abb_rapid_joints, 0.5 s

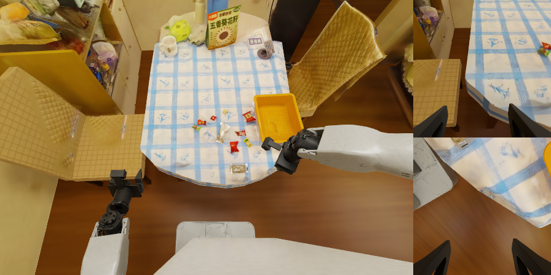R joints -63 -57 111 107 -62 -54 -4, 389 -235 193, 1 1 -100, 87 -49 1, 60. L joints -40 7 11 -108 10 7 8, 348 344 188, 89 0 -47, 0 -100 0, 61. Torso joints -89. Base. Head 0 66. Camera 161 59 959, 40 0 -92, 0 -100 0
T_ROB_R: MoveAbsJ [-63.2,-57.5,111.1,107.3,-61.7,-54.3,-3.7], vmax, fine, tool0;
T_ROB_R: g_MoveTo 60.4;
T_ROB_L: MoveAbsJ [-40.0,7.3,11.4,-107.8,9.5,6.9,8.4], vmax, fine, tool0;
T_ROB_L: g_MoveTo 60.8;
Set_torso [-89.4];
Set_base [0.0,0.0,0.0];
Set_head [0.0,66.5];

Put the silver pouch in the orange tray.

T_ROB_R: g_MoveTo 60.9;
T_ROB_L: g_MoveTo 61.0;
Set_base [21.3,12.4,0.0];
